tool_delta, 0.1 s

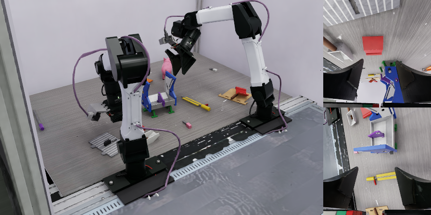R 76 594 1326, -52 63 -58, -37 44 81, 83. L -125 683 1103, 9 99 14, -57 -6 82, 75. Camera 745, 0 50 86, 100 0 0

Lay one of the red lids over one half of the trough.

R500500500500500500501 L490488512507496499501
